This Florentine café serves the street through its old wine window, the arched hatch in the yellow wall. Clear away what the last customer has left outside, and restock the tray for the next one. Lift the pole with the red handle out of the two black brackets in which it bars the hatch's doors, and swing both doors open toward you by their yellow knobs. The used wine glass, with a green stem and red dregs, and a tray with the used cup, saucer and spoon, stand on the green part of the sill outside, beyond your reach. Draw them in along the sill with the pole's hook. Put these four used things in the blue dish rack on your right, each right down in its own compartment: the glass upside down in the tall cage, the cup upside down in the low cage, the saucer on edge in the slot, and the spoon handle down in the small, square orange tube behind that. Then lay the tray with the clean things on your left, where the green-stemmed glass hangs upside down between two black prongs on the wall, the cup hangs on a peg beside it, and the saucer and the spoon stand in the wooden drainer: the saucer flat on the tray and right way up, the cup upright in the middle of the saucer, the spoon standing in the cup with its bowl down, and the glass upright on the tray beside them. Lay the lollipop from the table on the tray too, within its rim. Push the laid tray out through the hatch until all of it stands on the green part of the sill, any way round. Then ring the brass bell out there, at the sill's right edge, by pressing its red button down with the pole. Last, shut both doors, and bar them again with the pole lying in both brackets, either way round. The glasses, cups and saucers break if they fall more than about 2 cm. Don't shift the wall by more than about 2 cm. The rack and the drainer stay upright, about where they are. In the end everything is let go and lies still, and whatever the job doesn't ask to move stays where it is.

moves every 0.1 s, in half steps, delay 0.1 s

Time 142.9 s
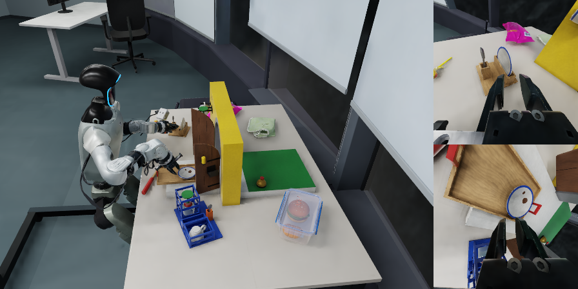C534 R458704500533589531569455556013e418660447 L446708599562535570578484439024e373700578

R499502513499490496500
R500498508499494496500
R501496507
R503496506
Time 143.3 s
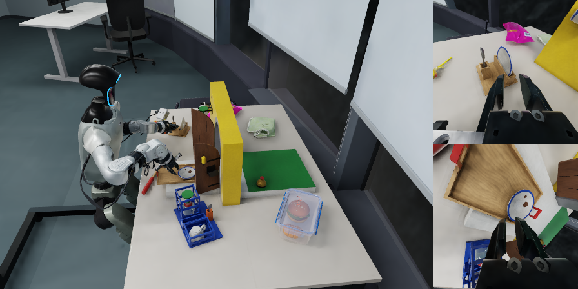C534 R458705501532590531566455560013e418660448 L446708599562535570578484439024e373700578

R503496506
R503494506
R504494504
R503496503
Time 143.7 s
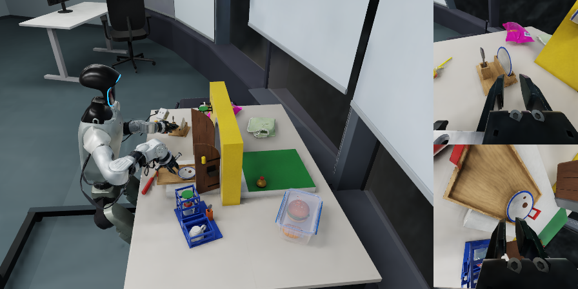C534 R458705501533589531566455560013e419660448 L446708599562535570578484439024e373700578

hold
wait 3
R504518501501494499500
R507532501501488496500
R506534500500490497500
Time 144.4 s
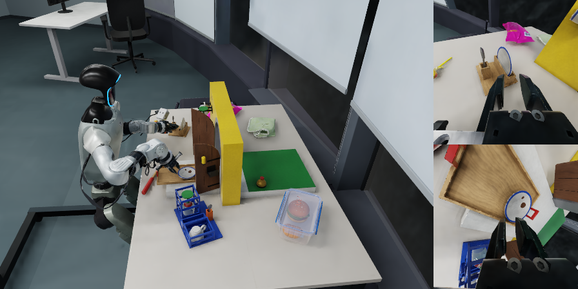C534 R459706502534588533563453561013e419661448 L446708599562535570578484439024e373700578

R501532499499490499500
R503530500499492499500
R501528499499494499500
R499522499
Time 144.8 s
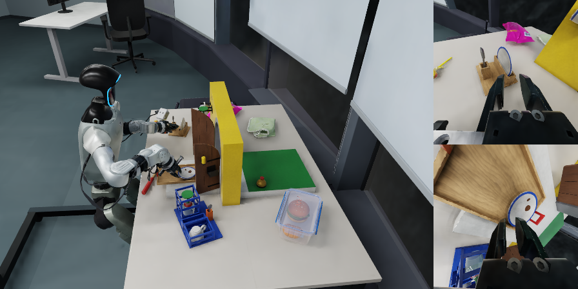C534 R460711502534588534559452565013e419663448 L446708599562535570578484439024e373700578

R497520497
R500514503
R503510508
R506506511
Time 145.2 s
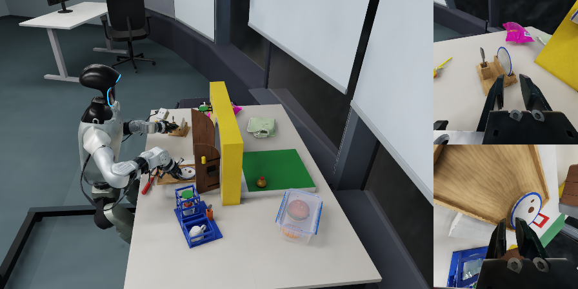C534 R461713502534588534559452565013e419664449 L446708599562535570578484439024e373700578

R507504510
R504502504
R503502500
R501502499500500500487
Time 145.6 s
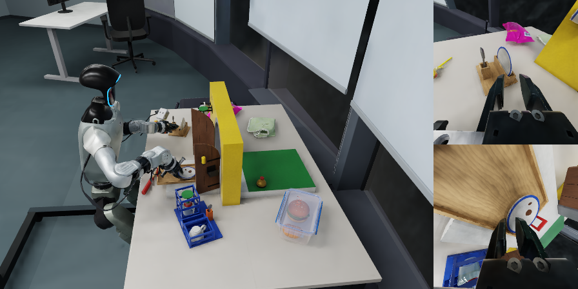C534 R462713504533588534559452565013e421665450 L446708599562535570578484439024e373700578

R500502500500500500487
R499502501500500500492
R497502500500500500492
R497502500501500501492
hold
